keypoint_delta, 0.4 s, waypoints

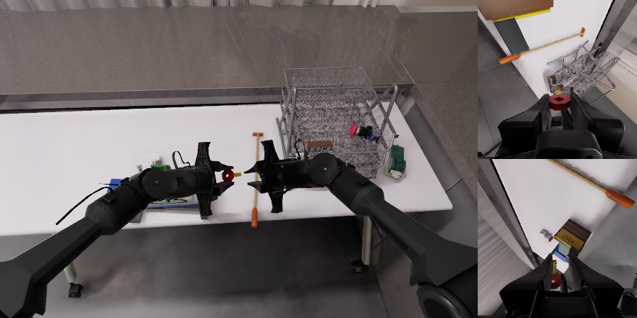R 39 585 356, -61 70 38, 15 57 -81, 23. L -22 564 348, 63 61 49, -4 -60 80, 30. Camera 773, 1 82 58, 100 -1 0

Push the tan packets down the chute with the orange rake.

R480557479545554487630557470 L433474518471567445443531503
